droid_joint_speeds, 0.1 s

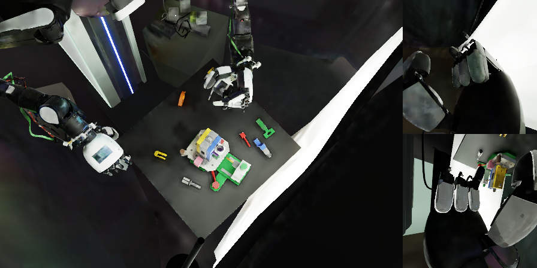R joints -5 -11 29 -39 -28 -4, 333 -268 177, 8 69 -72, -98 20 8, 54, tips 35 114 71, 39 35 78, 22 74 5, 36 74 -9, 47 74 -25. L joints 38 -62 70 3 -53 -30, 434 29 282, -27 -72 64, 94 -34 2, 40, tips 44 -105 76, 42 -37 79, 28 -73 16, 41 -70 3, 56 -67 -11. Camera 691 -271 1244, -19 19 -96, 70 71 0

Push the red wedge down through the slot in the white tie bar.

[0.00, 0.00, 0.00, 0.00, 0.00, 0.00, 0.36, 0.000, 0.000, 0.000, 0.000, 0.000, 0.000, 0.000, 0.000, 0.000, 0.000, 0.000, 0.000, 0.000, 0.000, 0.000, -0.16, 0.14, 0.06, 0.28, -0.08, 0.78, 0.62, 0.000, 0.000, 0.000, 0.000, 0.000, 0.000, 0.000, 0.000, 0.000, 0.000, 0.000, 0.000, 0.000, 0.000, 0.000]
